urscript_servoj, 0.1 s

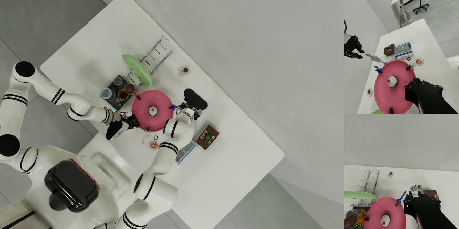R joints 114 85 -39 56 -14 35 22, 513 -103 221, 37 4 -93, 7 -100 -1, 26. L joints -46 -80 -24 -110 143 -36 6, 299 30 121, 27 -51 -82, -93 7 -36, 4. Camera 368 -105 1354, 6 4 -100, 68 -73 1
servoj([1.9970, 1.4843, -0.6836, 0.9760, -0.2494, 0.6115, 0.3872]) # right
rq_move(156) # right
servoj([-0.8069, -1.3913, -0.4118, -1.9127, 2.4872, -0.6297, 0.0997]) # left
rq_move(239) # left

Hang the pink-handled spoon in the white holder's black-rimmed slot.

servoj([1.9633, 1.5194, -0.7088, 0.8814, -0.2328, 0.6801, 0.4357]) # right
rq_move(158) # right
rq_move(255) # left
